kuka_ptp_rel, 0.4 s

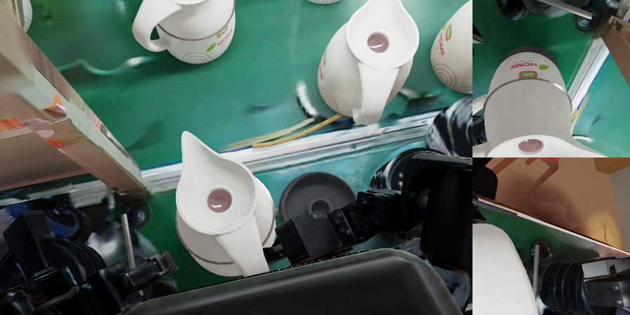R joints -10 -61 60 -138 -18 30 39, 146 -32 204, -24 74 -62, 97 20 -13, 22. L joints -25 86 -81 -154 128 -8 38, 178 121 241, 21 -51 -83, 31 -77 55, 69. Camera 149 9 938, 24 -5 -97, -20 -98 0

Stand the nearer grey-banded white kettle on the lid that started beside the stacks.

R: PTP_REL {A1 2.51, A2 -1.52, A3 1.90, A4 0.68, A5 4.39, A6 -4.60, A7 -2.96}
R: GRIP(0.0)
L: GRIP(70.3)
